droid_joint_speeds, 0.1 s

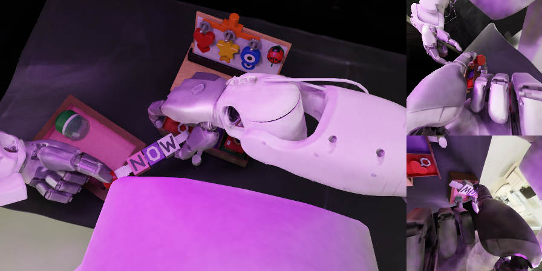R joints 99 -26 -18 105 -79 11 -7, 330 110 197, -25 24 -94, -71 -70 1, 51, tips -54 -65 201, -51 -128 200, -26 -77 97, -6 -78 92, 12 -86 82. L joints 149 -62 -107 117 11 25 -5, 237 206 171, -20 -98 0, 1 0 -100, 18, tips -45 83 193, -43 113 194, -27 81 95, -5 83 90, 13 89 80. Camera 174 24 794, 27 6 -96, 21 -98 0

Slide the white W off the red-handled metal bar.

[-0.03, 0.03, -0.01, -0.02, 0.00, -0.01, -0.02, 0.47, 0.000, 0.000, 0.000, 0.000, 0.000, 0.000, 0.000, 0.000, 0.000, 0.000, 0.000, 0.000, 0.000, 0.000, 0.000, 0.00, 0.00, 0.00, 0.00, 0.00, 0.00, 0.00, 1.00, 0.000, 0.000, 0.000, 0.000, 0.000, 0.000, 0.000, 0.000, 0.000, 0.000, 0.000, 0.000, 0.000, 0.000, 0.000]
